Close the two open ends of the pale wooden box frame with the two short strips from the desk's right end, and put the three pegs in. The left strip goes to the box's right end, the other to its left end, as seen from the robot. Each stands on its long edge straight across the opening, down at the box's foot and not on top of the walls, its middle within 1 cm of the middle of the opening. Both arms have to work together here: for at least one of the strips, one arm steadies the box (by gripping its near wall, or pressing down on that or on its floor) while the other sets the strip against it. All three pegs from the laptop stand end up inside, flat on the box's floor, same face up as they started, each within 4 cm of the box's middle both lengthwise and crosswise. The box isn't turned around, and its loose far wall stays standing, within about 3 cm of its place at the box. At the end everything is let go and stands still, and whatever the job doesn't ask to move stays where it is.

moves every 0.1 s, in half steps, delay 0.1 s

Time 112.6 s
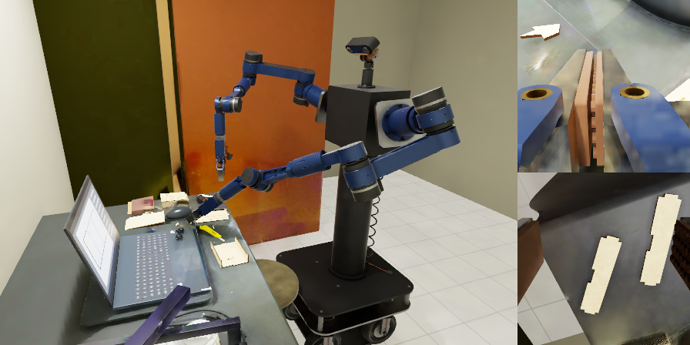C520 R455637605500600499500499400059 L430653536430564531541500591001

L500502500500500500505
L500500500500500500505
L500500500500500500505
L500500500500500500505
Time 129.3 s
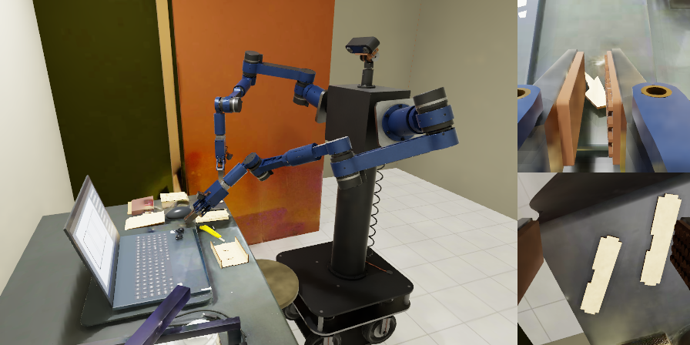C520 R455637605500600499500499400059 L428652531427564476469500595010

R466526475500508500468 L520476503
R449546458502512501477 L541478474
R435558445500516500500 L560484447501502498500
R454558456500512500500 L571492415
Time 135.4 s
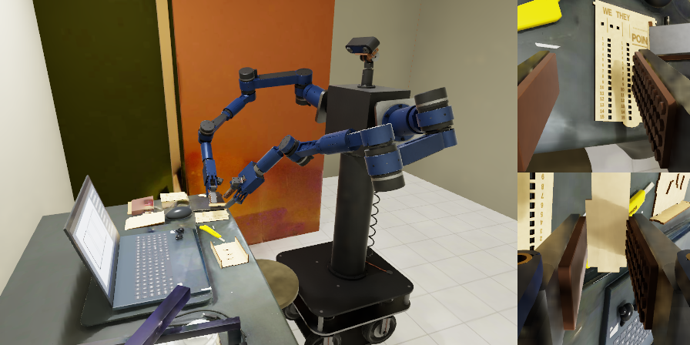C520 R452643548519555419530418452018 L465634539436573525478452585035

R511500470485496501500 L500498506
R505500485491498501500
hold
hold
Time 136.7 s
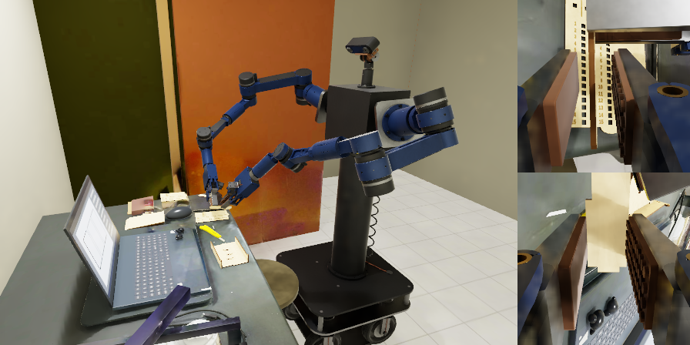C520 R453643545520549415532415458018 L461642546436572526480451585016

L499504504
hold
hold
hold
L500500500500500500490
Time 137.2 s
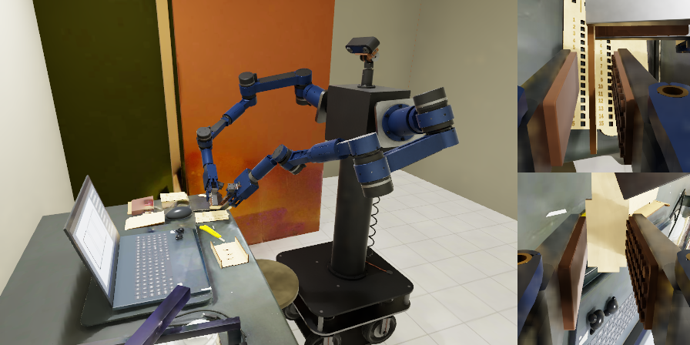C520 R453643545520549415532415458018 L461644547436572526479451585016

L501502498500500500489
L501500498500500500494
hold
hold
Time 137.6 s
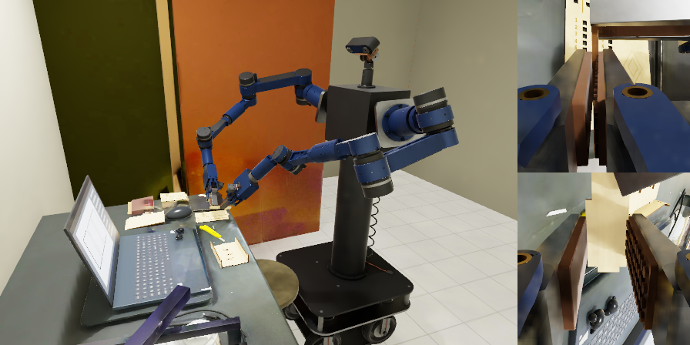C520 R453643545520549415532415458018 L461644547436572526479451585002

hold
R500498500500500500510 L500500500500500500496
R500498500500500500510
R500500500501500498508
hold
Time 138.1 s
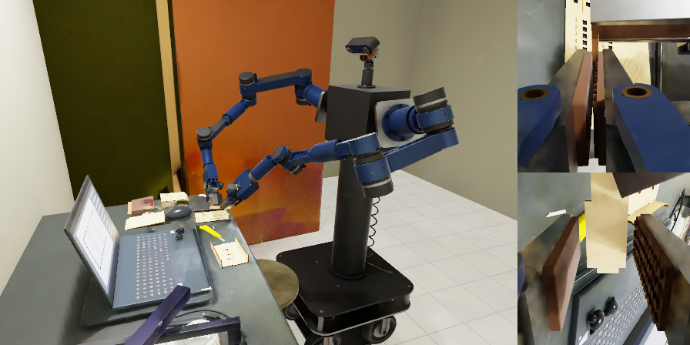C520 R454643545521549415531415458027 L461644547436572526479451585002

hold
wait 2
R495492519502500501500 L503502474491498495499
R491484537504502499500 L506504447483496488499
R478492560518508496500 L511504410471492479499
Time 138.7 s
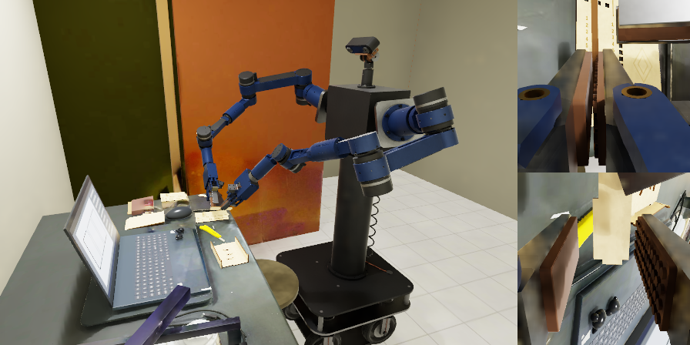C520 R453642549520550416531415456027 L462645542439577521477457587002

R470502576531514492500 L513504381462490471499
R466504583537516492500 L512502379463492467499
R464508587541518492500 L513500383465492468499
R465508591547522494500 L510512412474492478499
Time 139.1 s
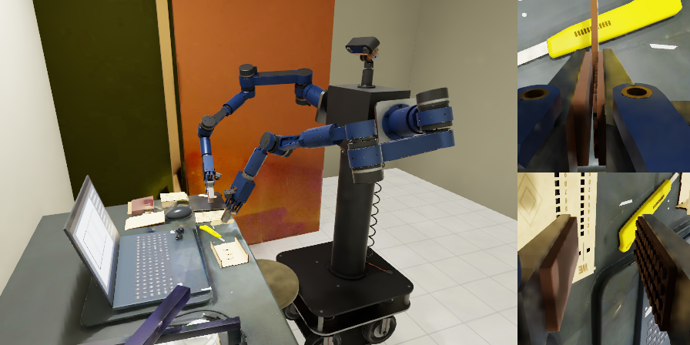C520 R446644566515570431517429432027 L466646515459591493465491593002

R464508593551524495500 L508526443484496486499
R459508600556528497500 L507536469493498491499
R457510606562532499500 L505538485
R456510610563536504500 L504524495
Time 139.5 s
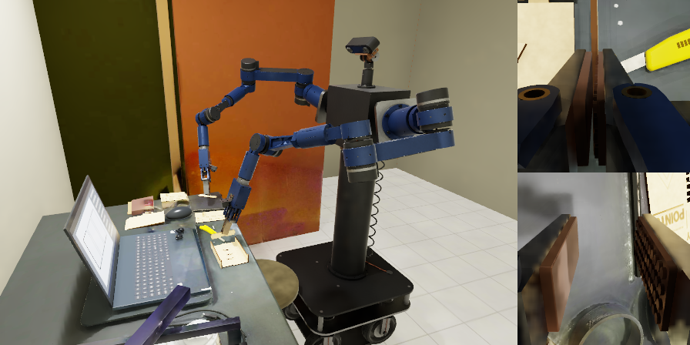C520 R440646585508591459498459409027 L467651507465593486462500593002

R457510612562540505500 L501508498
R469520585545530504500
R478530554531520503500
R490538526516510502500
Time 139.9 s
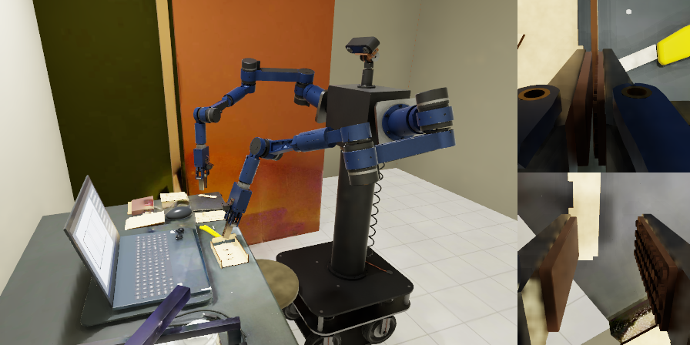C520 R432650606500600495475496403027 L468654506466593486462500593002

R501542504
R501526503
R501508503
hold
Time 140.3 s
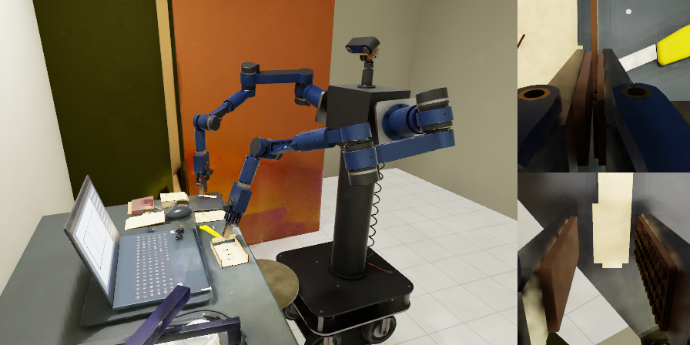C520 R432656608500600500473500404027 L468654507466593486462500593002

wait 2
R496504499 L499502496
R495508496 L499506491
R499510497 L498508493
R500510500 L499508497
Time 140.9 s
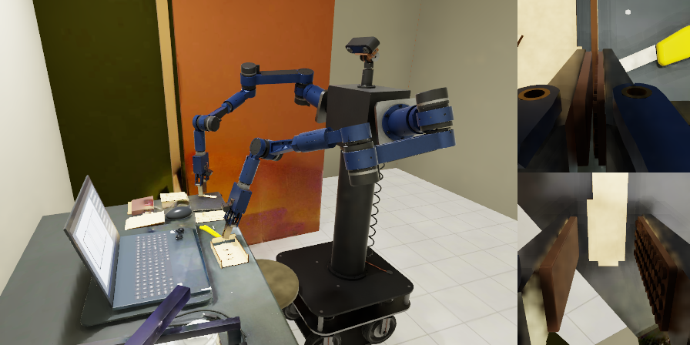C520 R431657608500600500472500404027 L467654506466593486462500593002

R500508500 L500508500
R500506500 L500506500
R500506500 L500506500
R500506500 L500506500
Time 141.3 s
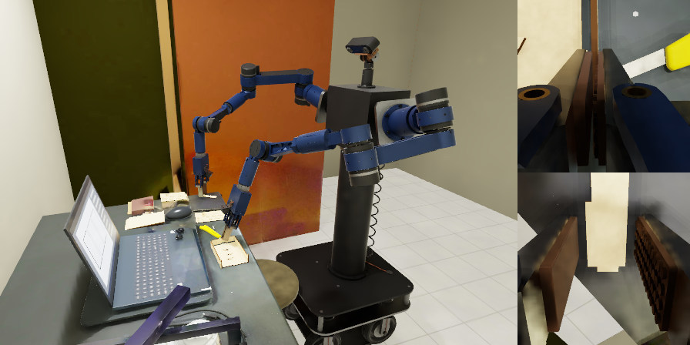C520 R431659608500600500472500404027 L467656506466593486462500592002

hold
hold
hold
hold
L500502500
R500502500
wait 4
R500502500
R500504500498502499500
hold
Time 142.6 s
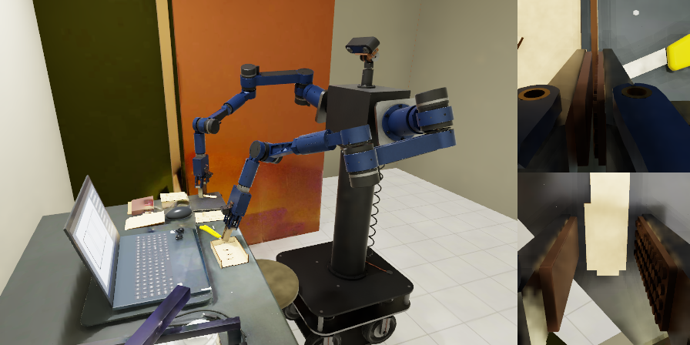C520 R431659608500600500472500404027 L467656506466593486462500593002

hold
hold
hold
R500498500500500500488 L501500496
R500496500500500500488 L503500492
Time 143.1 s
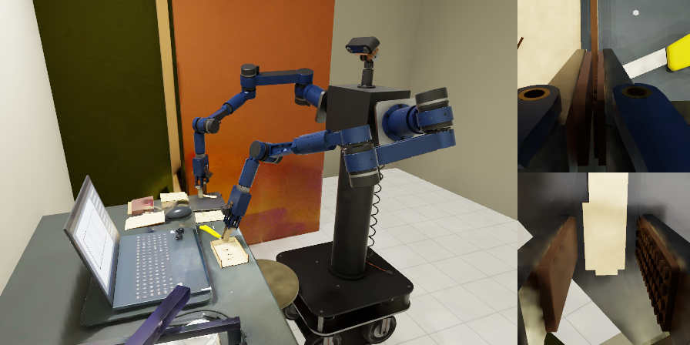C520 R431659608500600499472499404027 L467656506466593486462500593002

R500498500501500498491 L504500495500500500516
R499498502 L501498496500500500516
L500498500500500500513
hold
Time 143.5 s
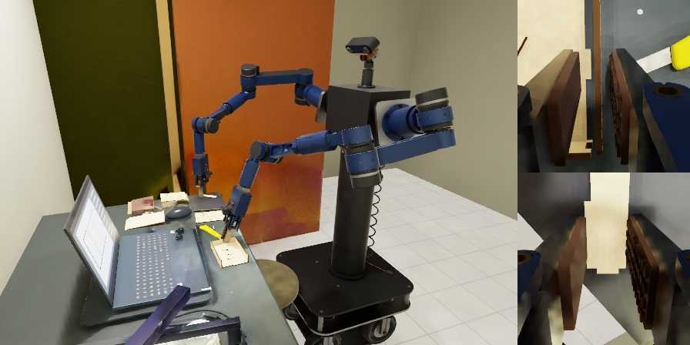C520 R431659608501600500472500404018 L467656505466593486462500593016

hold
hold
R500482500 L500480500
R501462498 L500460500
R506456477489492500500 L498444506501502503500
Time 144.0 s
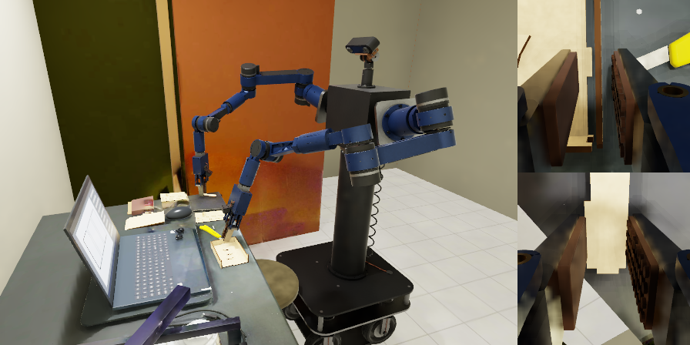C520 R431657608501600500472500404018 L468654505466593486462500593016

R514456454477484498500 L496436511504502506500
R527470420458472498500 L494442547515502516520
R537482392444464497500 L492452580525504524520
R542486390441464498500 L496464600532506529513
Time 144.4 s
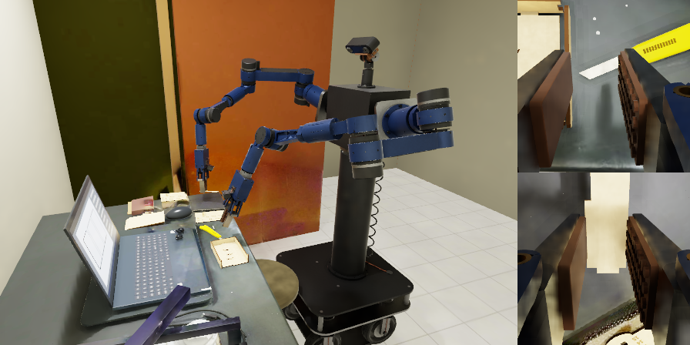C520 R437649590505596471492471405018 L467641515456590497465486593033

R540488391441466500500 L493468608536506530500
R538492401445472504500 L496474599534508525500
R536492407449476505500 L497476586529508521500
R535492410455478507500 L500484559521506514500
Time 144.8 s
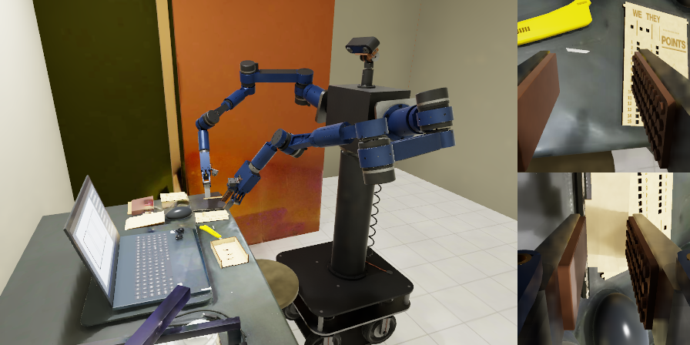C520 R444646570513579439513438423018 L465635535440578518474459587035

R532494412457482506500 L500492540514504509500
R534496419462484505500 L500496519505500504500
R530496422466486507500 L501500504
R524496441475490506500
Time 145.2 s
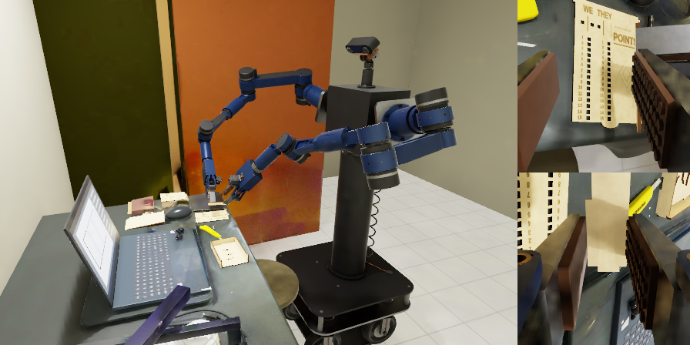C520 R451644550519555419529418451018 L464633542436573525477451584035

R519500460484494503500
R509500480493496502500
R505500493
hold
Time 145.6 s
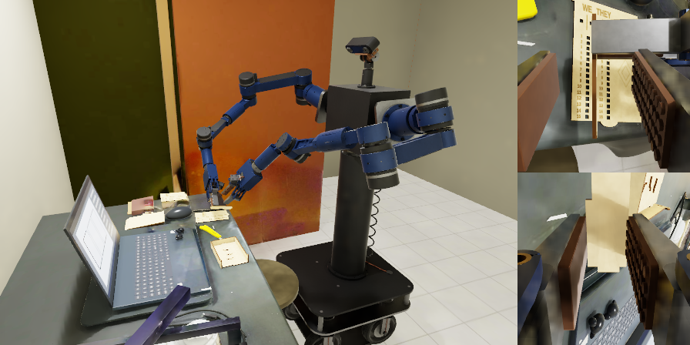C520 R454644545521550416532415458018 L464633542436573525477451584035

hold
L497520508500502500482
L494538517499502502482
L495542519499502502488
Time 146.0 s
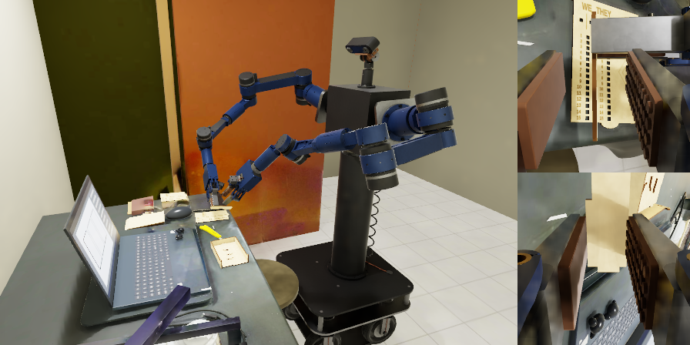C520 R454644545521550416532415458018 L463636543436573525478451585016

L495538519
L493530514
L493526514
L497514508
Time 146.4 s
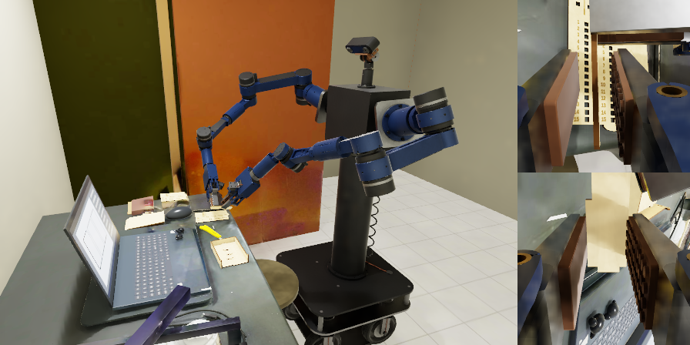C520 R454644545521550416532415458018 L462642546436572526479451585016

L501504503
hold
hold
L497502501500500500490
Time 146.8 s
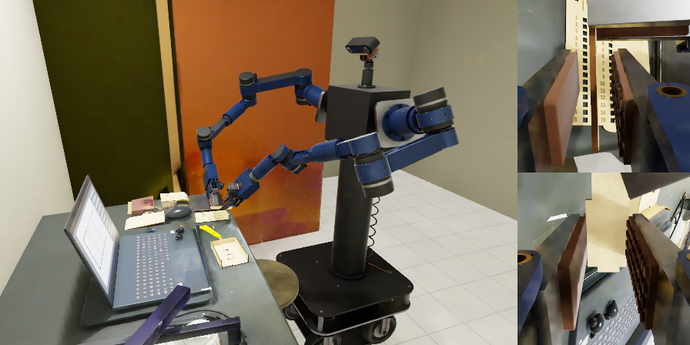C520 R454644545521550416532415458018 L462643547436572526479451585016

L497506501500500500490
L500504500500500500494
hold
hold
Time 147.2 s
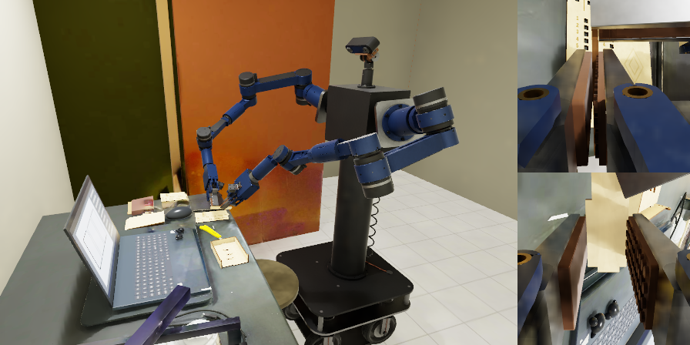C520 R454644545521550416532415458018 L462644547436572526479451585002

hold
R499500502500500500510 L500500500500500500496
R500500500500500500510
R500500500500500500507
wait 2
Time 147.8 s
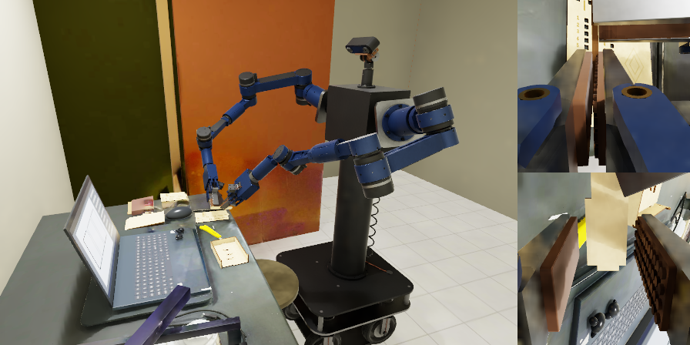C520 R454644545521550416532415458027 L462644547436572526479451585002

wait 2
R497496508 L503498475495498496499
R495492513 L506496453488496491499
R506500494501506498473 L511492417478494484499
R520508473501512496473 L517488387470494478499
R534506459501514496484 L517484376468492476499
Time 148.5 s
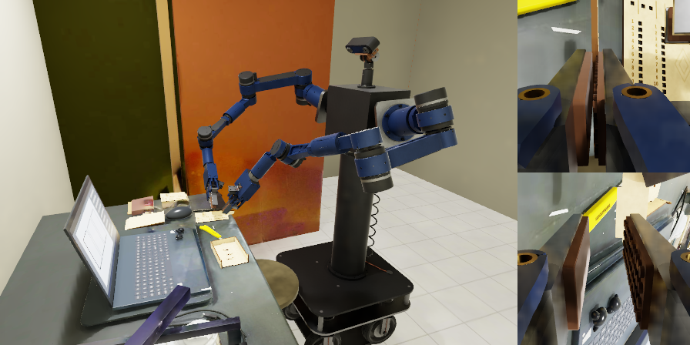C520 R454643544519550415529415456008 L465644533443581515473465590002

R541504451501516496500 L515486376469492474499
R546498449499516496500 L517486376469492474499
R548492449498516495500 L519486377472494473499
R551490446494516494500 L528492381485496484499
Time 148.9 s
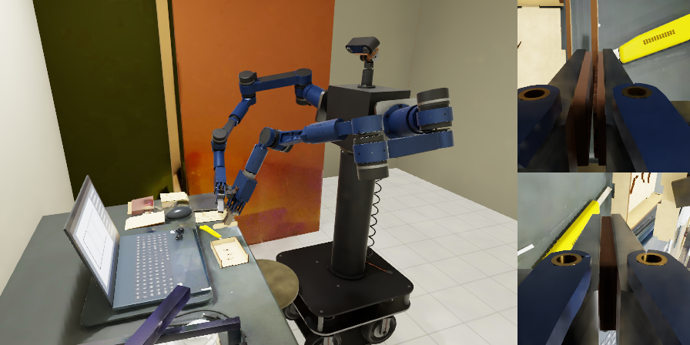C520 R463644533508549413519414453000 L470642503463592489464497593002

R553488443493516495500 L538496384495498496499
R549494435493516495500 L546502378
R547500428491514495500 L546502378
R537518426495510496500 L538510401
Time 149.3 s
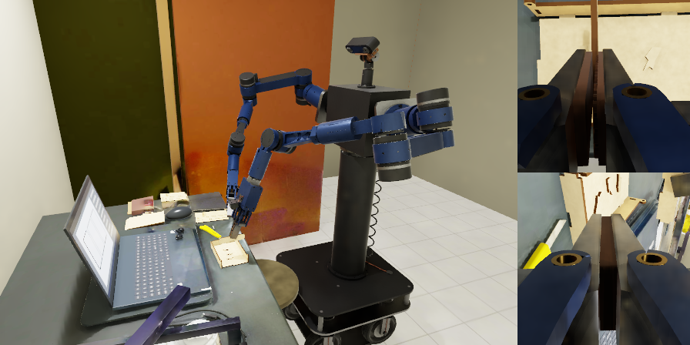C520 R472642521500545410511411456000 L477641482465593486464500593002

R527534427499506497500 L528516423
R520534444 L515534465
R517528459502502501500 L503550491
R509514480 L500550506
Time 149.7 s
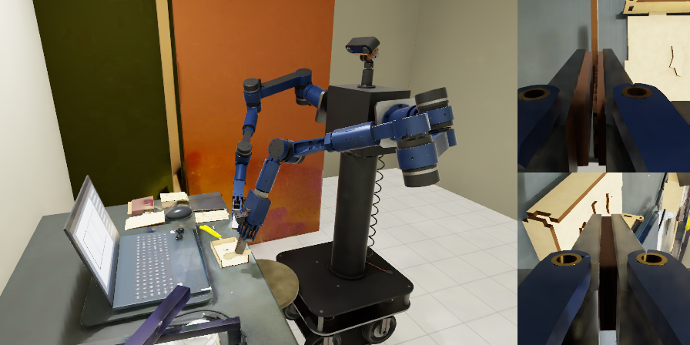C520 R476648507496544410508411456000 L482648469465593486463500593002

R506504494 L500542506
L501522504
L501506503
hold
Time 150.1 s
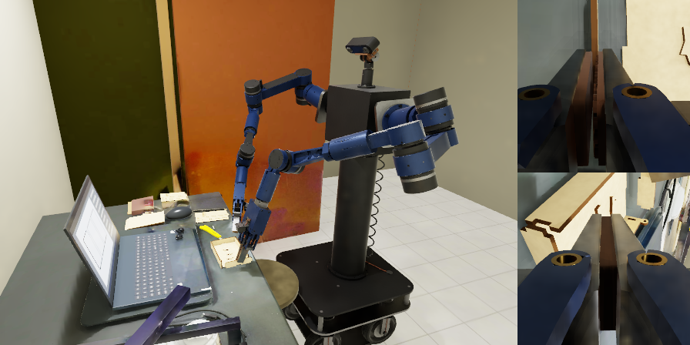C520 R476649507495544410508411456000 L482653470466593486463500593002

hold
hold
hold
R511506498500498500500
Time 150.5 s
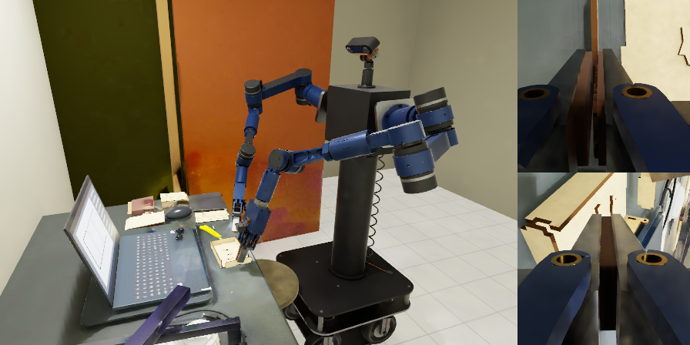C520 R476649507495544410508411456000 L482653470465593486463500593002

R525512494
R518514496
R507514498
R500510500503500499500
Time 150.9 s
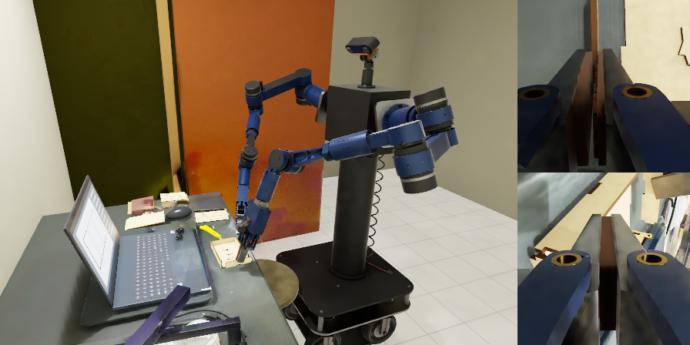C520 R480651506496544410509411456000 L482653470465593486463500593002

R500508500
R500506500
R500506500
hold
